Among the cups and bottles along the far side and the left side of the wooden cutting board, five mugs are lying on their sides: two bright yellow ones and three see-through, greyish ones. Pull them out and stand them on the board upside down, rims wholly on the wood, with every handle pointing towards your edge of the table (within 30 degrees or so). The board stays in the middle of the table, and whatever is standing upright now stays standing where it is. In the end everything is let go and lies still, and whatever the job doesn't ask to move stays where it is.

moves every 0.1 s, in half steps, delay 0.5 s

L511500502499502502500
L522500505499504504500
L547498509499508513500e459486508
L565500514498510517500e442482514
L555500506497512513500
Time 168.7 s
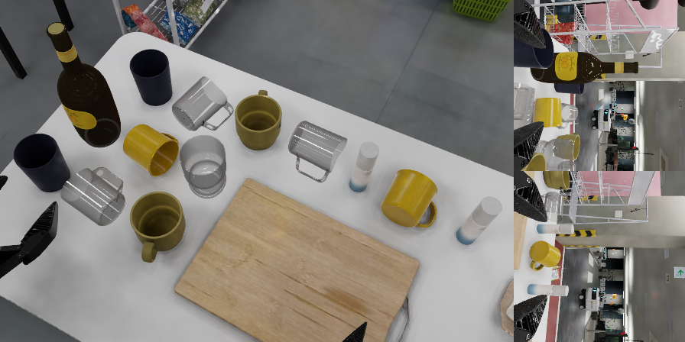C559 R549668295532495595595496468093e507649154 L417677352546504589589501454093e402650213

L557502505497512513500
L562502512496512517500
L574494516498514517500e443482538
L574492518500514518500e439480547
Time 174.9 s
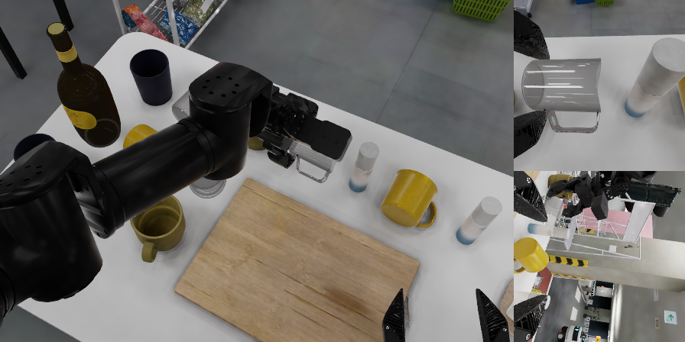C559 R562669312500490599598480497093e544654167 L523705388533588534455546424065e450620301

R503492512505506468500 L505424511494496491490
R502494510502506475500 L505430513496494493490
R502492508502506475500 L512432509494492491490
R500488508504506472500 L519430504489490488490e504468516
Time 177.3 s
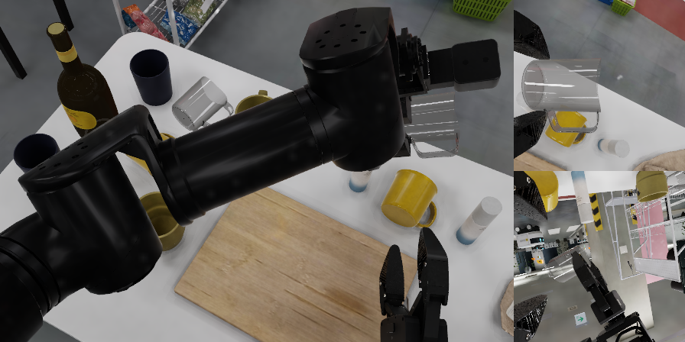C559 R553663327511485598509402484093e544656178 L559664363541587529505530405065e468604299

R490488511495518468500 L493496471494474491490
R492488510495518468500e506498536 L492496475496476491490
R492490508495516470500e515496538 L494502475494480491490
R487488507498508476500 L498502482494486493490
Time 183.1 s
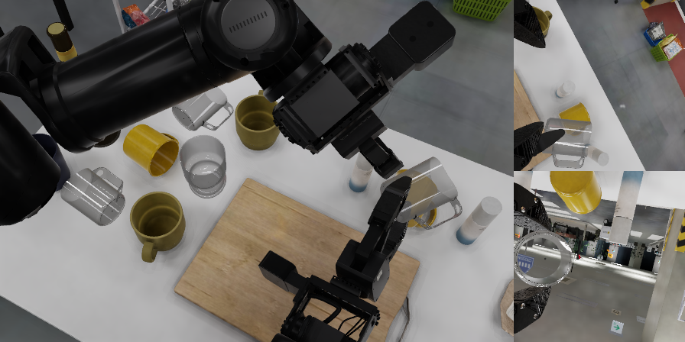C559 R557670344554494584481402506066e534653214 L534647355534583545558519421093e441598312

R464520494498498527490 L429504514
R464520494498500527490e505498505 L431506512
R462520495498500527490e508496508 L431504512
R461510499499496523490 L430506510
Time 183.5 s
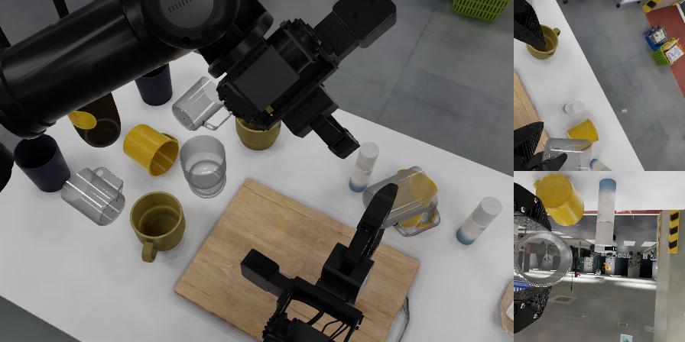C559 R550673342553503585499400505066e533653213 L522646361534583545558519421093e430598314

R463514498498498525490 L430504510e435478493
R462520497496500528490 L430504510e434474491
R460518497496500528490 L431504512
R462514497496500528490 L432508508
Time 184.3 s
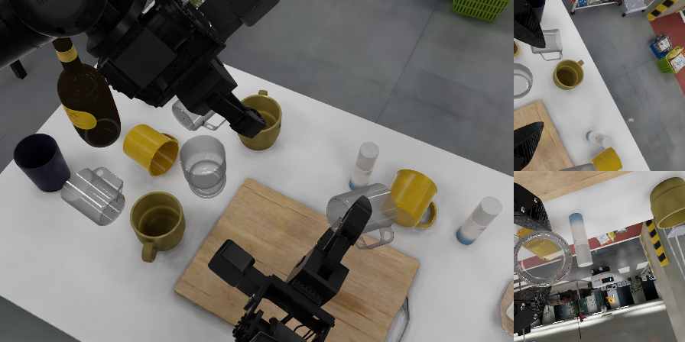C559 R538680341548524584537407506066e531654212 L493647369533583545558520421093e405594311

R455512500494500536490 L474506496e471478488
R463512500492500535490 L492506494
R469512501490502535490 L507506488
R471510501488502536490 L506504488
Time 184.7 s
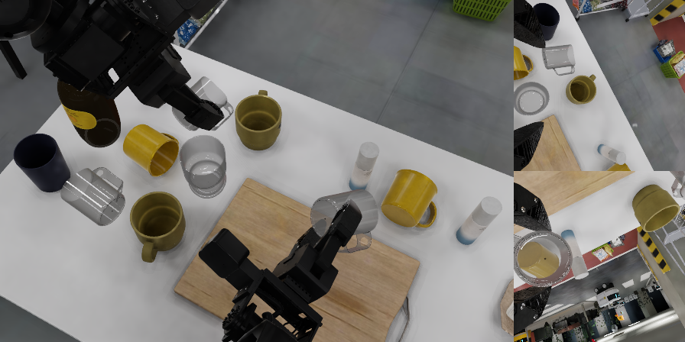C559 R531683340543535583556417506066e532653214 L481647372533583545558520421093e396593308

R474508502487502534490 L507504488
R474510502487502534490 L507506488
R476510504485502534490 L503504495
R478510503483504533490 Le496486499
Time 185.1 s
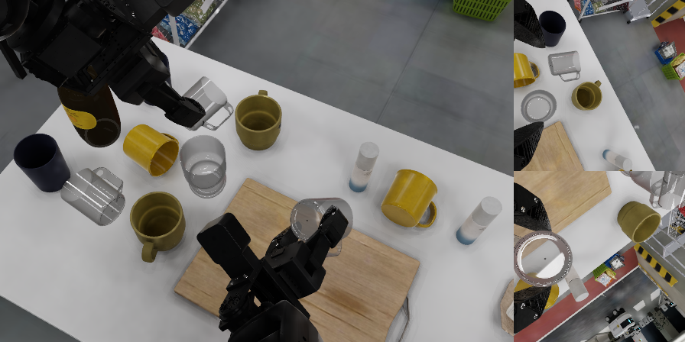C559 R524685341533549580576436507066e534651218 L477647373532583545558521421093e392591307

R481506505481506531490 Le496484499
R479504505480506529490
R481502507480506529490
R481506505480504529490
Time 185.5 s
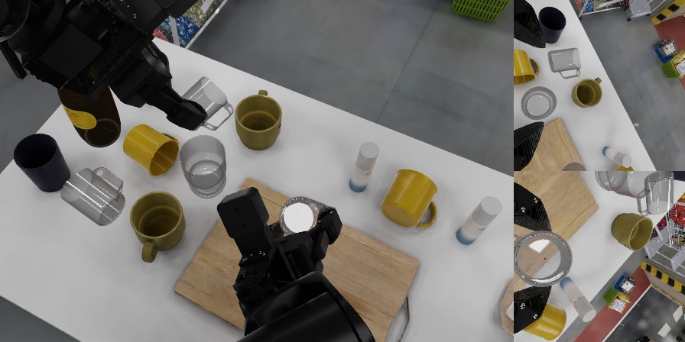C559 R519687341521563575591460508066e538647223 L477648372533583544558519421093e392590307

R486510501483504523490
R487514499486502518490
R489520496490498511490
R490520494495496503490
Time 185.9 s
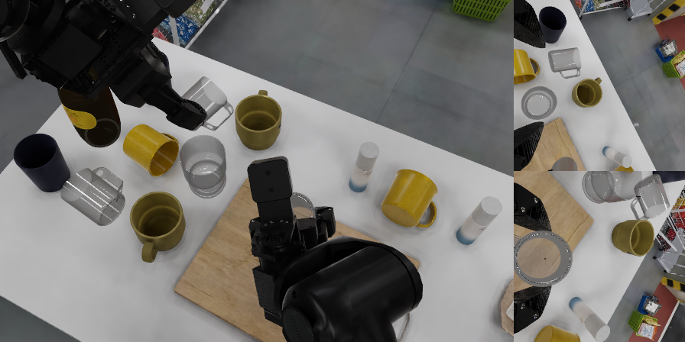C559 R515688343509575565599485505066e542642231 L477648372533583544558519421093e391589307

R489520490496496501490e526484506
R488516491496494499490e530480507
R502520489495494495490 Le498488500
R496518491497494497490 Le498486500
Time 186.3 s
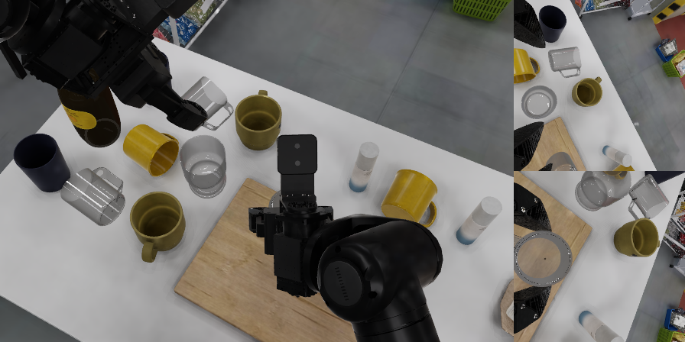C559 R514689345500581559600500501066e546637235 L477648371533583544558518421093e391589307

R493518487495494497490
R493514487495494497490e513490503
R493510487496494499490e513490503
R497506488497496497490
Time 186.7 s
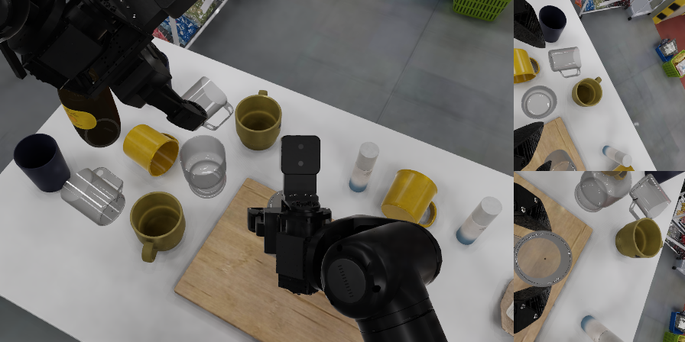C559 R514691345499581559600501500066e548635236 L478648371534583544558518421093e391588307

R497508488497496497490
R491508488498494499490
R494506491
R499504496
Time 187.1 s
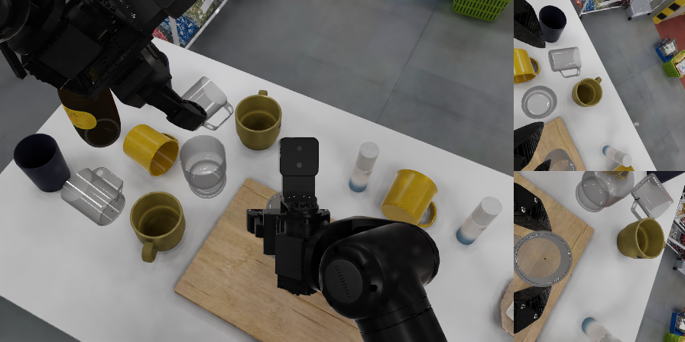C559 R513692345498581559600501501066e549635236 L477648371533583544558518421093e391587307

hold
hold
hold
hold
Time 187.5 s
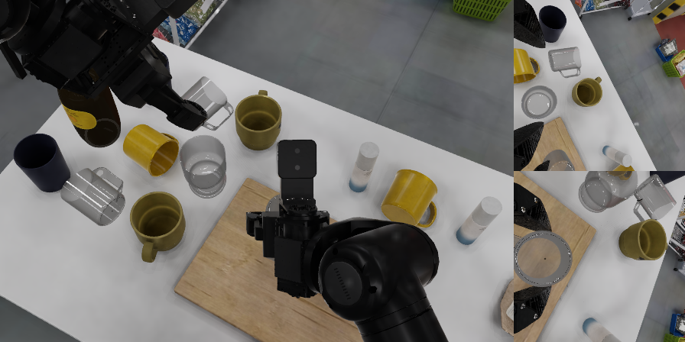C559 R513693344498581558600500502066e550634236 L477648371534583544558518421093e391587307

hold
R502498500
hold
R500502500
R500504500e514488507
R500504500e518484506
R506506499
R506504499500500498516
R506502499498502499516
R507496494498502499514e515488503
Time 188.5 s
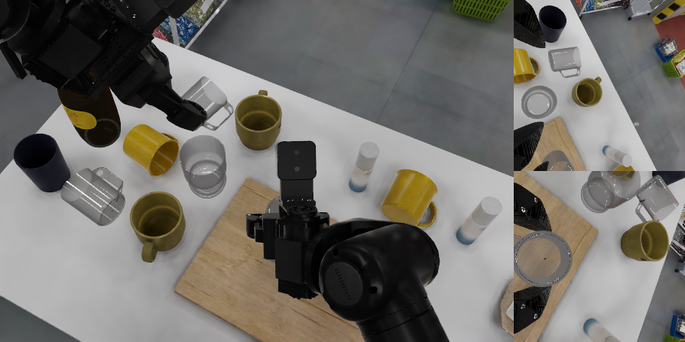C559 R512693344497581558600501503066e551634236 L477648371534583544558518421093e391587307

R500486492500500500507e521486501
R504470483
R504460472
R512446471502506501500
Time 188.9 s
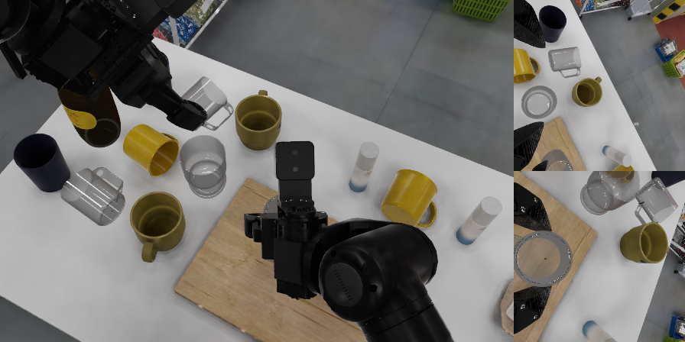C559 R513694343498582557600500503074e553632237 L477648371534583544558518421093e391587307

R522440470503512503500
R543452480505518505512e536504471
R557466491509522504512e540502468
R574494499508520500510
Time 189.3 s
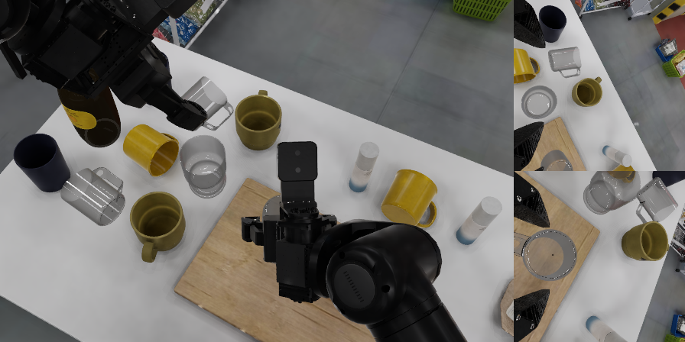C559 R513688340498582557600500503081e557631236 L477648371534583544558518421093e391587307

R569510504507514503505
R565516505507512503500
R563518506506512501500
R561524508506512501500
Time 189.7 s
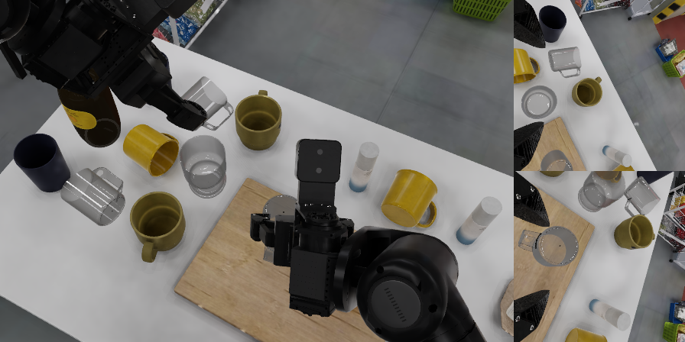C559 R521679336504579561600502490088e562632231 L477648371534583544558518421093e391587307

R563526508506512501500
R565530507508514498500
R563530508510514498500
R539524501506510501500
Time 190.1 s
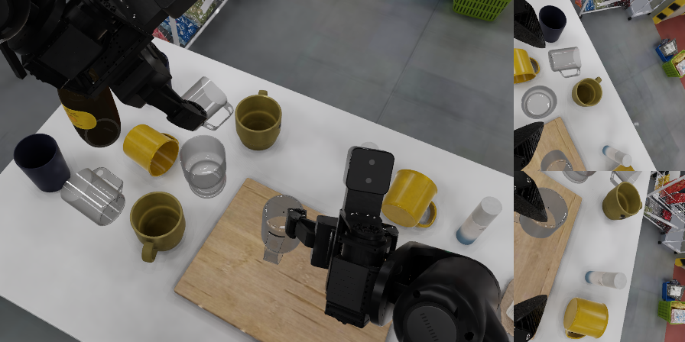C559 R534681338508576564598504482093e568633225 L477648371534583544558518421093e391587307

R531522501506510501500
R530518507510514500500
R534522504512516497500
R525522502514516499500
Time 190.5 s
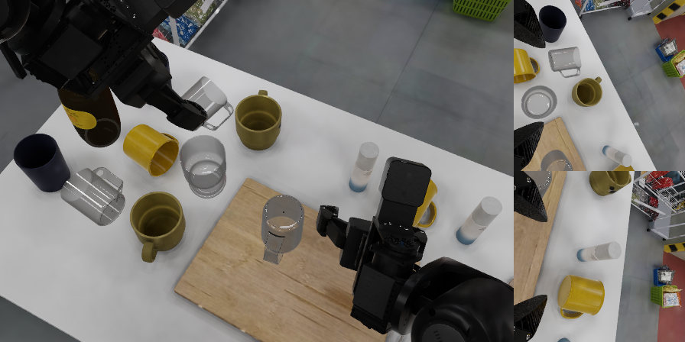C559 R547685341515571569596505473093e570635220 L477648371534583544558518421093e391587307

R517522502514516499500
R513522501512516499500
R504516501508512500500
R506514501506510501500
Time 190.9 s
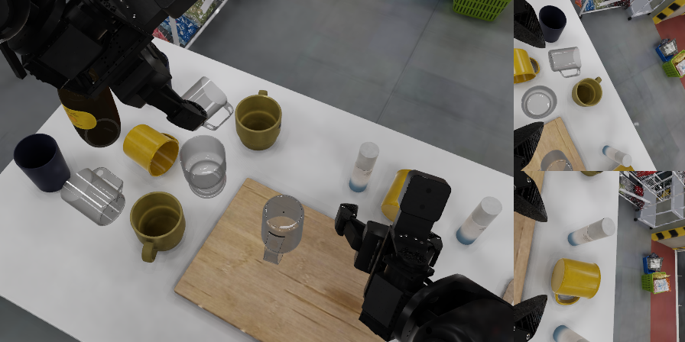C559 R554688342522566572593507465093e569638216 L477648371534583544558518421093e391587307

R507512504508510500500
R507516503508510500500
R500514500504506501500
R502512501504508501500
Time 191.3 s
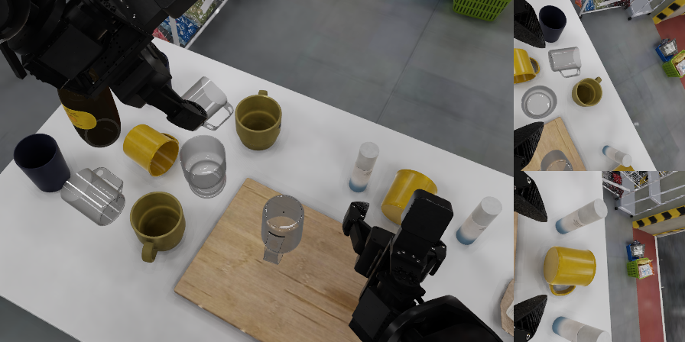C559 R558691343531558575589510456093e565642213 L477648371534583544558518421093e391587307

R507508504508510500500
R502510500504506499500
R497510497
R496502499
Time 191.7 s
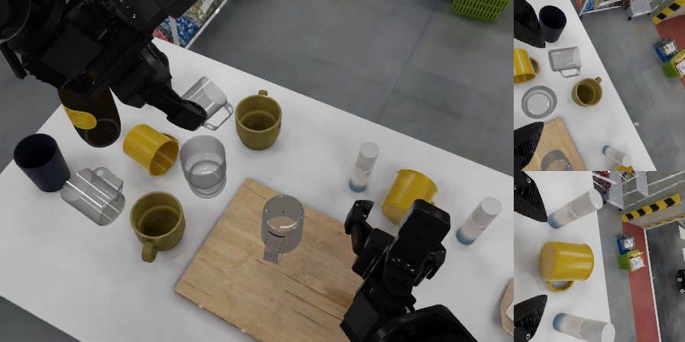C559 R560693344536554576586512451093e562644213 L477648371534583544558518421093e391587307

hold
hold
hold
R504506509 L499508504500500500488
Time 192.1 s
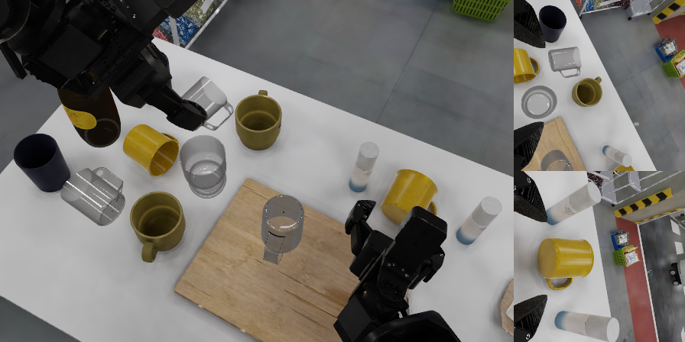C559 R561693344539551577584514448093e560645213 L477648371534583544558518421093e391587307

R508510519 L498516511500498502488
R520518534502502500500 L496538528501492504490
R528522549 L497554540503490503495
R527524543 L495566540501490504500
R523516536 L495568538501490504500
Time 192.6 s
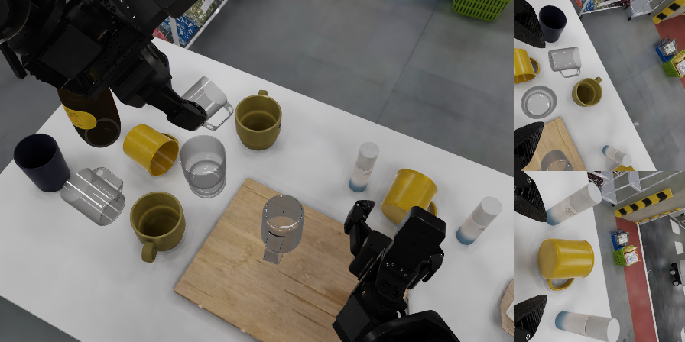C559 R561694345539551576584514448093e559645214 L478648372534583544558518420092e391587307

R519514530 L497564538501490504500
R516512525 L495564538501490504500
R516510523 L496564542501490504500
R513510520 L496558536501492504500
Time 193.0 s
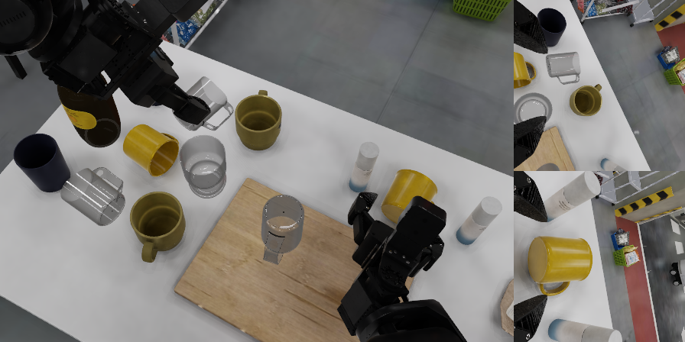C559 R564699352540551576584514447093e556644220 L477656379530583547562521424081e394590308

R509504514502502500460e503484520 L496558534501492504500
R508500508502502500460e508486515 L495560538503490503500
R505498503500500498460 L495554532501492504500
R506498501500500500460 L497544523500494502500
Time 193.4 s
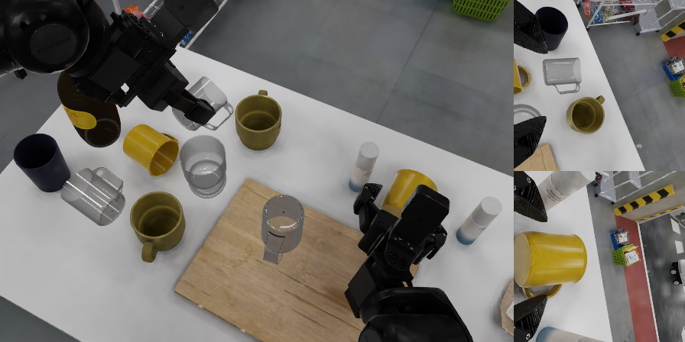C559 R567702357540551576584514447093e553641226 L476668388524583551567523430081e400594310

R504490499500500500460 L499532521500494502500e525524500
R503482497500500500460 L495530515e522524499
R499464494499502502460 L501526514500496500500
R496454491499502504490 L500522516
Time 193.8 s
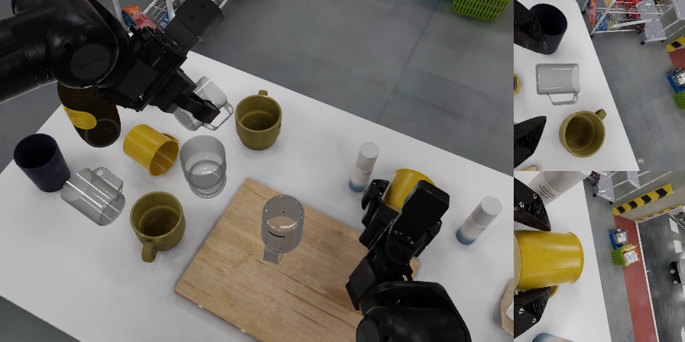C559 R568703359540550577584514447071e553639229 L475679395520583553570526434081e406599311

R489452490497506513490 L499522515
R486460485492510520490e526488496 L499522513500496502500
R479472482492514527490e517488502 L498520511
R482480484490516527490 L499516506
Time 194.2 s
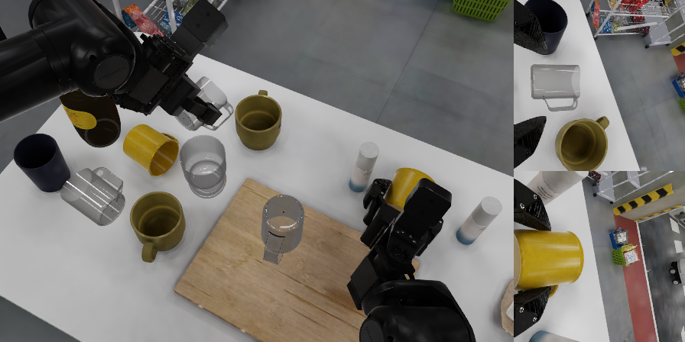C559 R568700358540552575583514446071e555639228 L475684399517582554572527436081e411602311

R477490483486516530490 L497510505
R478488485489518531490 L498506500
R476488485489518531490
R475494481487518534490
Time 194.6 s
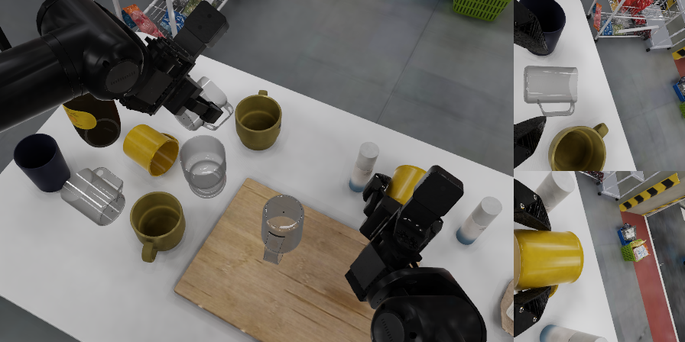C559 R565693355538561570577522440071e559638226 L475688402516582555573527438081e414604311

R473496482487518534490
R476496483487518532490e501488512
R474498484487516532490e505486513
R480496484486516530490
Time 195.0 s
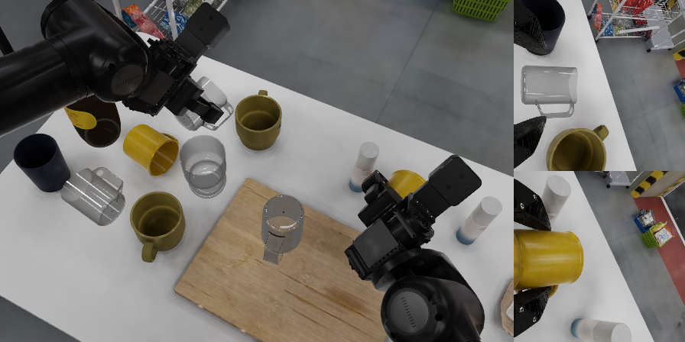C559 R560692350531575559563530428071e558637228 L475689402516582555573527438081e415604311

R479498482487518532490
R476498485487518532490
R476500483487518532490e507486511
R475502481485518532490e512484509
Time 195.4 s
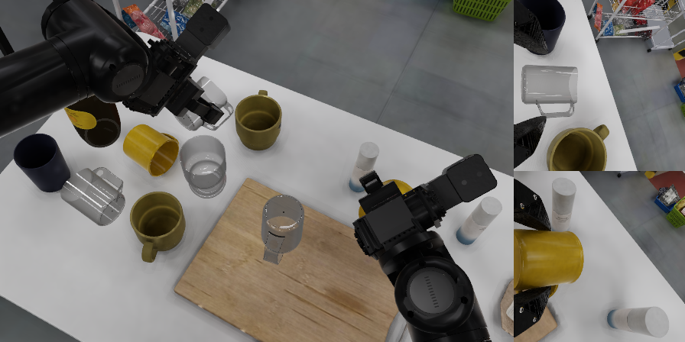C559 R553692346518586547546535418071e556636230 L475689402516582555573527438081e415604311

R483500481484516528490
R481500482486518530490
R476500483487518532490
R475502481485518532490e511488504
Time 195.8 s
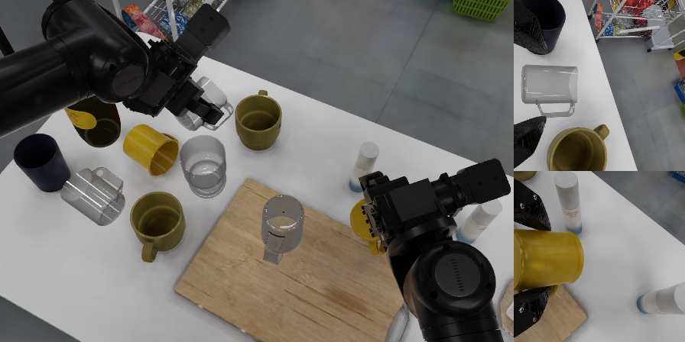C559 R548693342502593537526535410071e556635232 L475689402516582555573528438081e415604311

R479502480485518532490e519486504
R488500482486516528490
R485500481485518530490
R481500480485518532490
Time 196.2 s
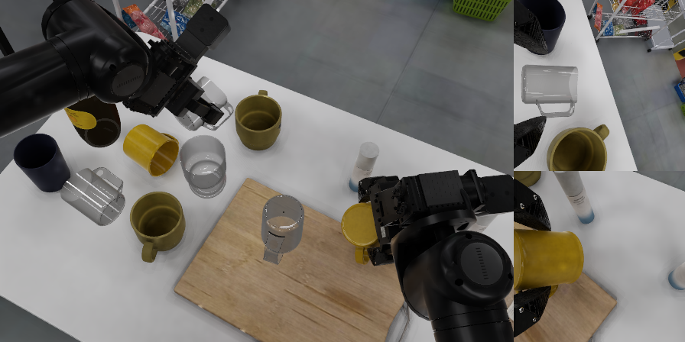C559 R543693338485595527509529405071e556633234 L475689402516582555573528438081e415604311

R479502480485518532490e513496495
R481504480485518532490e519494493
R494508483489514523490
R495510487492512518490
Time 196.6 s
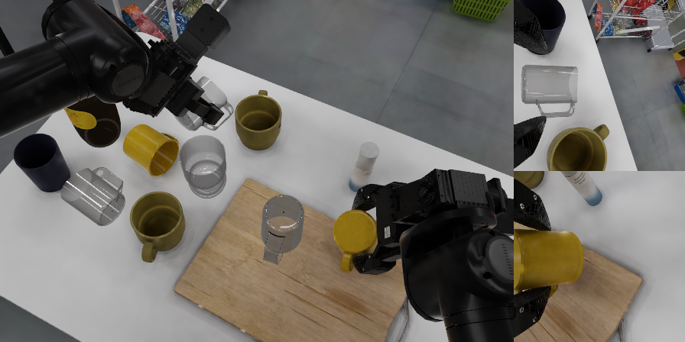C559 R539694334467592520491518402071e558632234 L475689402516582555573528438081e415604311

R496508493494508512490
R500510498497504505490e516488500
R498510500e517486502
R508516498498500499490
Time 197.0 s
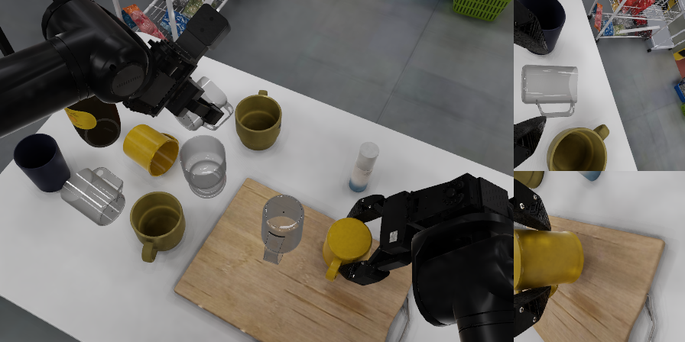C559 R534694330449585516478505403071e559632234 L475689402516582555573528438081e415604311

R504510499
R500506502
R499508504
R499506502
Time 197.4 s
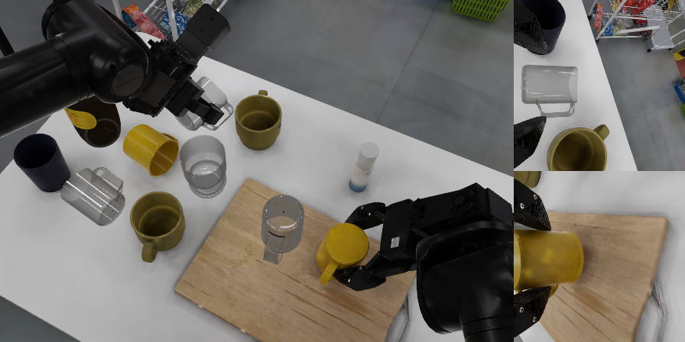C559 R533696329445582515474501403071e560631233 L475689402516582555573528438081e415604311

hold
hold
hold
hold
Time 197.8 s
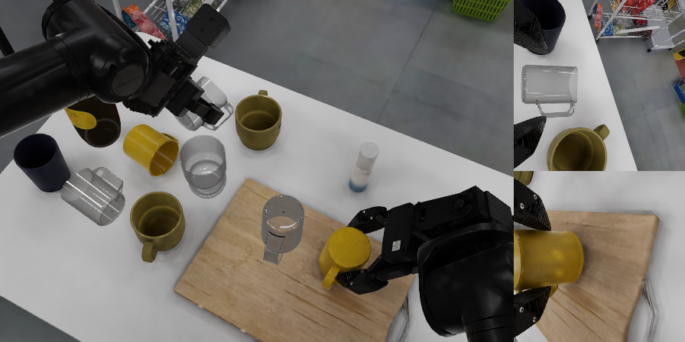C559 R534699328445582514474500403071e560631234 L475689402516582555573528438081e415604311

R500504502 L499510506
R500508502 L501520512
R500510500 L503538520498498499500
R500508500 L506552525495498497500
R500504500 L504554528
R500504500 L504550528
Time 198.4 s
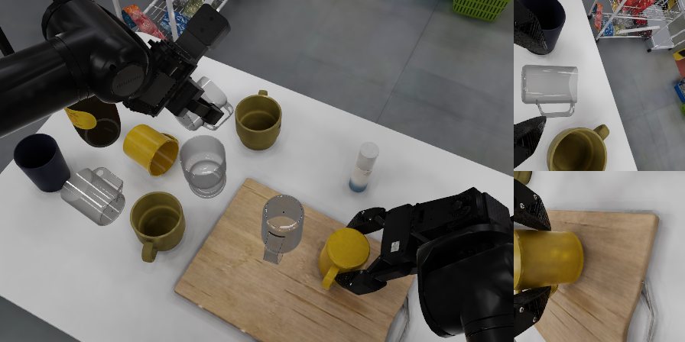C559 R533699328445582515474500403071e560631234 L475689403516582555573528438081e417605311

R500504500500500500515 L504542524
R500502500500500500515 L505536519
R506494499500500500513 L501522512500500502460
R510486498500500500507 L499510506500500502460
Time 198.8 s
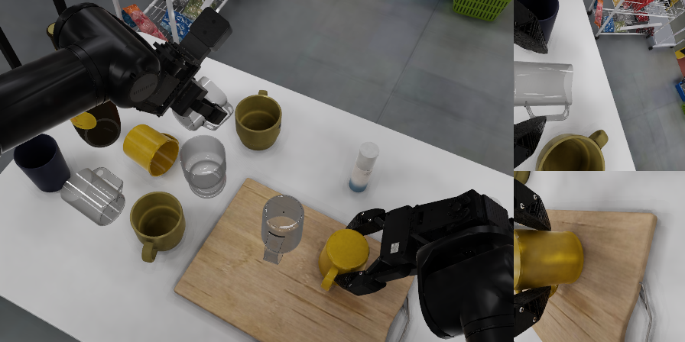C559 R533701328445582515474500403071e560630234 L476698408517583554574525438081e426607311

R523470495 L497500503500500500460
R533456490 L496498501500498500460
R536448494507496496500 L498490500500500500460e483496506
R532450497515492494500 L500482500500500500460
